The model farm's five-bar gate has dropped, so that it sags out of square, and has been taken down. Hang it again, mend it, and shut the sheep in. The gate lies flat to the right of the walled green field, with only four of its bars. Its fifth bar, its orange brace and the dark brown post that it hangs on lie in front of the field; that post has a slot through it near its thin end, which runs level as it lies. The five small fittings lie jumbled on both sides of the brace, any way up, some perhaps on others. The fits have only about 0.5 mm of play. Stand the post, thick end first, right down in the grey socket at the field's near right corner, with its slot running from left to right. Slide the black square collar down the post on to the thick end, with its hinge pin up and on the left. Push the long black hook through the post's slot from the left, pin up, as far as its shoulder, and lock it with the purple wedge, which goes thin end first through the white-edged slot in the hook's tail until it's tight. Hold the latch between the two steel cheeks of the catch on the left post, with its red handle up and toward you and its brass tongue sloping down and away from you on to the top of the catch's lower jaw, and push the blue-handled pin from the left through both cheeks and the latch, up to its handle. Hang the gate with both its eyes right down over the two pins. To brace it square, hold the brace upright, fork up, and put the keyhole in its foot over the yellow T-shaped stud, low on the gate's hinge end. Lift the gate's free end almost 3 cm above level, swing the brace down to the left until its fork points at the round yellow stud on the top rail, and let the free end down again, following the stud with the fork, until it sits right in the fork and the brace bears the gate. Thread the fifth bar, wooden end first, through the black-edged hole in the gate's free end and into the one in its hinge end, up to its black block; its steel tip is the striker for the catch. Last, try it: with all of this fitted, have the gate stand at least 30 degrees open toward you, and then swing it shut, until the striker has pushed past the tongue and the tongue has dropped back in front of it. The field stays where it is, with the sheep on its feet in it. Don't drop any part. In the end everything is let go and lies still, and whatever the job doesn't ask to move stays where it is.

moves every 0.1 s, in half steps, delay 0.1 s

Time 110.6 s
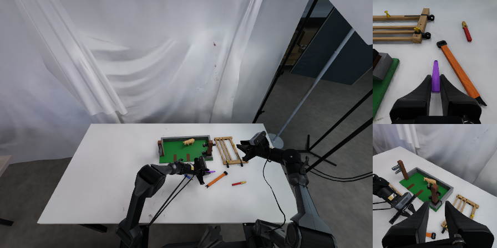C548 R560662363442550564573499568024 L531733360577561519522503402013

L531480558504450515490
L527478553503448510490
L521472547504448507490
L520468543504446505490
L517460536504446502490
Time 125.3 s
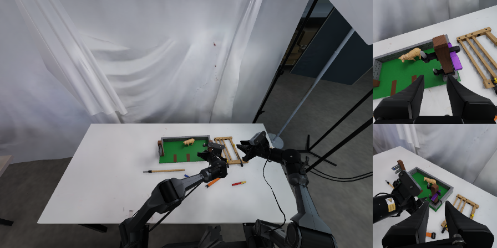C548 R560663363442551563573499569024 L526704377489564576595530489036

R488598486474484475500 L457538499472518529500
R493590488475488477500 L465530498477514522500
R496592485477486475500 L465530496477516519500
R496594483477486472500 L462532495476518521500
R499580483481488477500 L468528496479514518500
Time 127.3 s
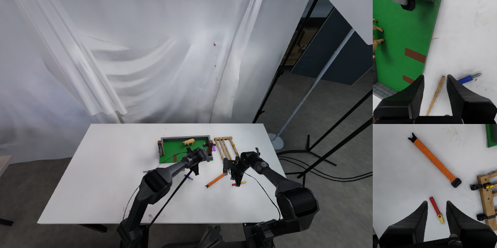C548 R560720346493600504514497599028 L499725368486595527525530408036

R521552485496464464505 L478522477472540498500
R521550488496462464505 L479520476473542496500
R518542490497466469500 L482518476474542493500
R518534493498470473500 L482516476474542491500
R512524495499482483500 L485514476477542488500
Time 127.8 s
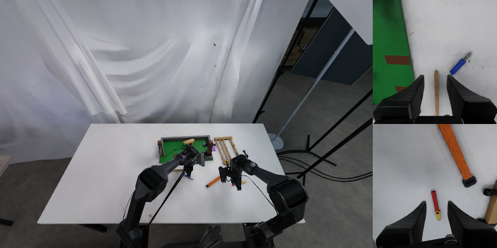C548 R563727344512599502492499600033 L495729364492599513498513401036

R509516495499490490500 L485512476478542487500
R506512495499496496500 L491508484485528489500
R505510496 L494506484487526488500
R505510496 L493506482488526486500
R505510496 L493506485488524486500
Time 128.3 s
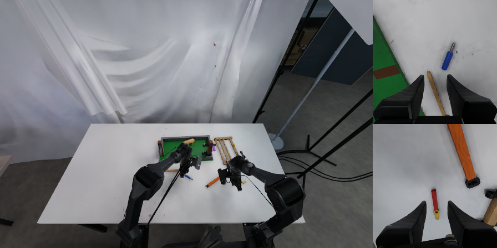C548 R563729344516599502487500599033 L492730361501600502473502404036

R505508496 L493504485489528483500
R503504497 L494504484489532481500
L494502484492532481500
L496502485492530481500
L499502490494516487500
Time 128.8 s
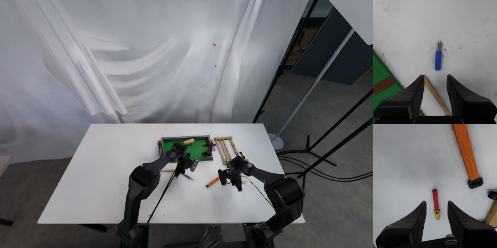C548 R564730343517598502486500599033 L491730358511599494452500412036

L499502493495506491500
L500502494496498495500
L499500496
L500500497497496497500
L499502496497496497500
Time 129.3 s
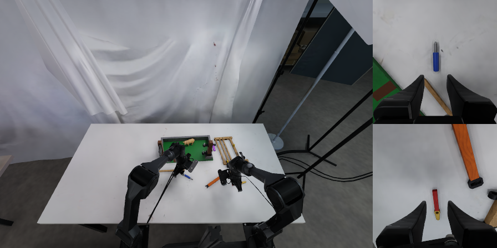C548 R564730343517598502486500599033 L491730358514599492446501416036

hold
hold
hold
hold
hold
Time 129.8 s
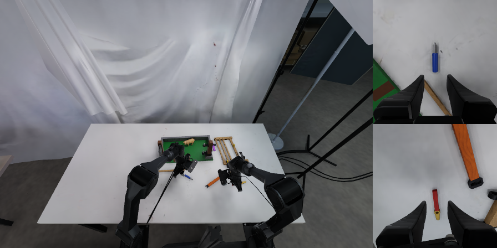C548 R564730343517598502486500599033 L491731357515599492448501415036

L503518500
L506534498
L506542498
L505536496
L505534496
L506530495
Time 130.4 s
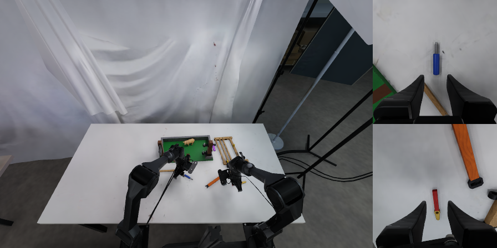C548 R564730343517598502486500599033 L491735357516599493448502414036

L506530495497500500500
L506528495
L508528494
L505528493
L505528493
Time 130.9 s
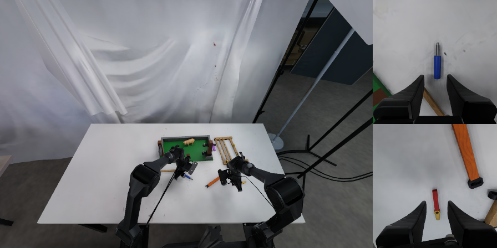C548 R564730343517598502486500599033 L492739358516598493449502414036

L506524492
L506518492
L505514493
L504512492
L504512492
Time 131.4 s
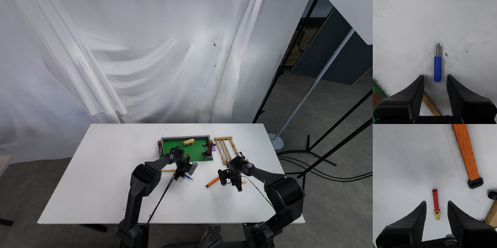C548 R564730343517598502486500599033 L492741358517598493449502414036

L505508493
L503506495
L502502499500500500464
L502502499500500500464
L500502500500500500479
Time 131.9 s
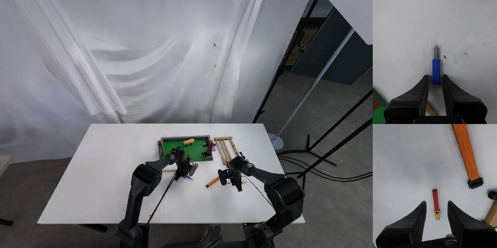C548 R564730343517598502486500599033 L492742357516598492448501414016

L500502500500500500490
L500502500500498500490
L500502500500498500490
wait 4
R504518499502494499500
R507532496503490500500
R509540498503486500500
R506528500501490502500
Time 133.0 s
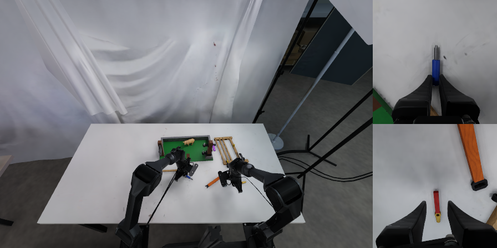C548 R565733343517598503484500599033 L492742357516598492448501414011

R503522503501492502500
R504520505501494502500
R507520502
R507516502
R505516503
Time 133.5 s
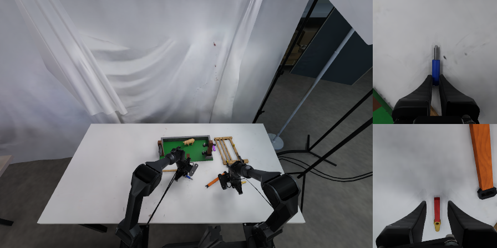C548 R565738342516599504479499598033 L492742357516598492448501414011

R505516503
R505518503
R507514502
R505508503
R504504502
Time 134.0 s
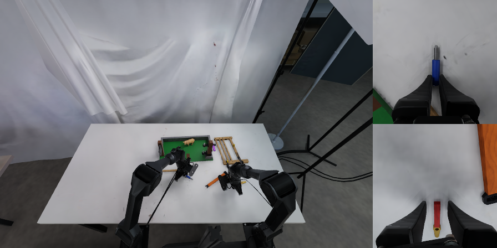C548 R565741342516599504477499597033 L492742357516598492448501414011

R504502502
R504502502
R504502502
R504502502
R504502502502500499467
R504502502502500499467
R503502503500500500481
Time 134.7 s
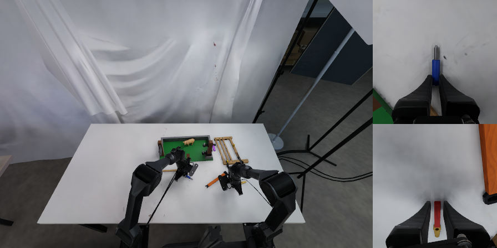C548 R566741343517598505477499597014 L492742357516598492448501414011

R501502502500500500491
R501502502500500500491
R501502502500502500491
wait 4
R501472502 L499474498
R500444503 L497448500
R479436525513500502491 L486430509507496496490
R458436543522502505491 L477418522515494493490
R453450547524502506491 L474428528518492493490
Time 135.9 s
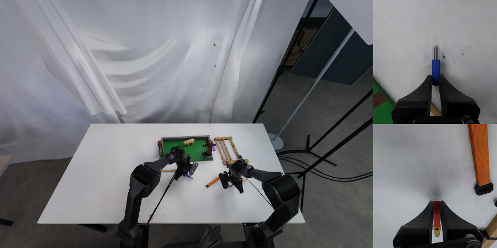C548 R565736345517598507478497597009 L492737357518598494449504414011

R443454550526502509491 L460438531520490493490
R437456553529500510491 L455442533522488492490
R427454559533500514491 L450440540526488491490
R442460549527500511491 L463452534523492493490
R438460547526500515491 L462450532523490493490
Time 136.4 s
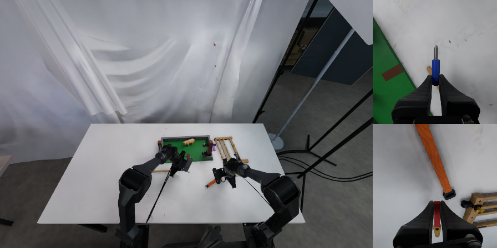C548 R554730354512596524480479596009 L485726363523597509457519412011

R429458546527498519491 L455444530528488492490
R421456549529498522491 L449438533529488491490
R416456550530496527491 L439432536533486490490
R413454549531494531491 L435428534535484492490
R425458542526492528491 L444436526530486493490
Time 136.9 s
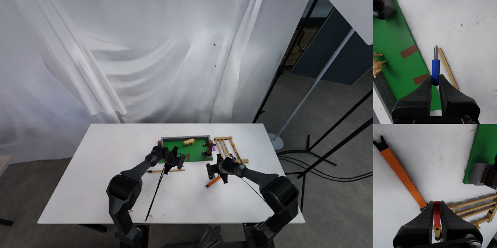C548 R543725361501593538482463591009 L477718367526593526464534413011

R424456538526492528491 L441434523532484494490
R422450534526490531491 L436432520535484494490
R428452529524492529491 L442438518532484494490
R424448528524490532491 L438436516533484496490
R420440526524490535491 L432432513534482497490
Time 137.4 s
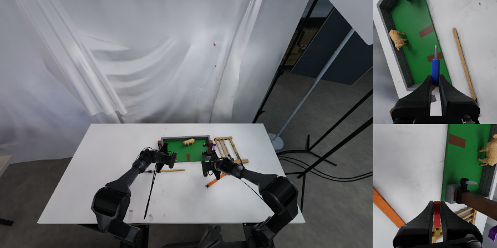C548 R530720367483585551486447584009 L466708370526585546474552419011

R429444521520490530491 L438436510531484497490
R423434518521488534491 L431432505536482499490
R414424515525486539491 L422428503540480501490
R408414512526484543491 L414440507542476504490
R407408508526484546491 L414452515541476505490
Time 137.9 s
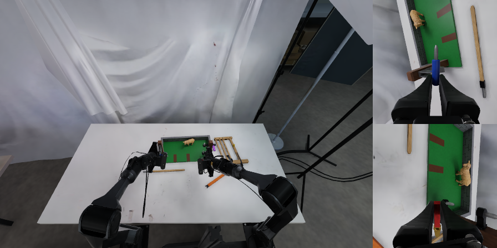C548 R517713371462572558492435576009 L453699371520572566484569430011

R427420504520488536491 L433466517532480504490
R431418498518488537491 L437482527532480507490
R429414497518486537491 L434494537534478506490
R435416497517486536491 L439498536529482507490
R429414500517484536491 L450510537531488503490
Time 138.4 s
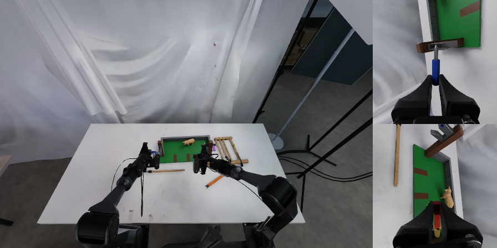C548 R505703371443555561502427568009 L439697375506557582491582444011

R423414502514484535491 L461520538534494500490
R422418503513484534491 L468522537534496500490
R417424504510482533491 L485516526533500493490
R413426505510478533491 L499510517532506489490
R412428504509478532491 L508508509532510486490
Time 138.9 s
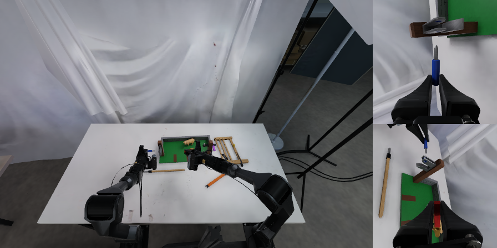C548 R491693373428539558511424564009 L433705381502541591493591459011

R408432496504474533491 L515504503527512485490
R406434490501470533491 L517498499523512483490
R419442487500472528491 L514492498518510485490
R418448477498468525491 L508490501512506490490
R413450471495464525491 L504488502507504496490
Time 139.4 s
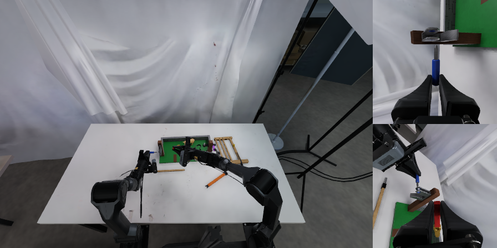C548 R475686373414525544513427567009 L436708380512527596500596473011

R431456474497472521491 L498488504
R435462466494468518491 L498490504
R439468462493468516491 L497490503
R443468464492470515491 L498490504
R453474463493472511491 L498490504
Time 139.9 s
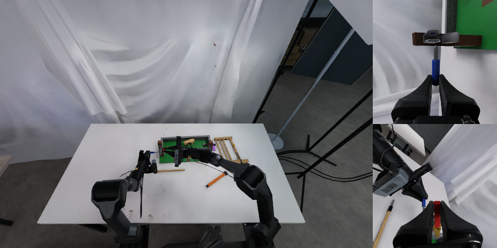C548 R462685369405517524506432573009 L436708380513526596501596474011

R462476467494476508491 L498490504
R466478469495478507491 L498492504
R471476472496482508491 L500492503
R477478482498488507491 L500492503
R484480493501492507491 L500492503
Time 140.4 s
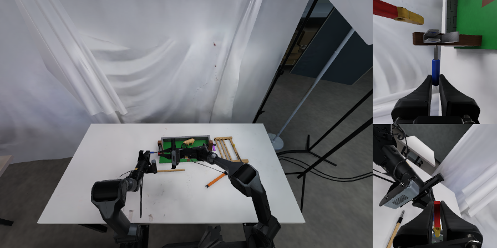C548 R457687365402516509497437578009 L436708380513526596501596474011

R487482500502496506491 L500494503
R488482502502496506491 L500494503
R488482502502496506491
R490476498502496506491
R493472498502498506491
